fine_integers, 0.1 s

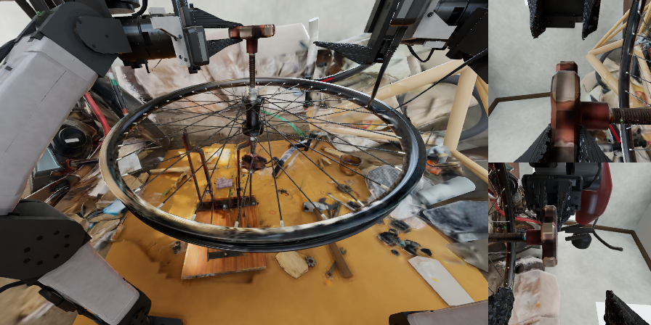R 242 -99 614, 14 98 10, -14 -8 99, 62. L 261 47 606, 23 -97 3, 17 1 -99, 16. Camera -85 6 556, 85 9 -52, 8 -100 -4
24178,-9857,61426,188,19866,21671,6160,26113,4744,60628,-683,20088,-20326,1590

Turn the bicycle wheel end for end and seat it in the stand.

25938,-8370,59660,670,20475,21394,6076,26141,4644,61558,5,19530,-20355,0
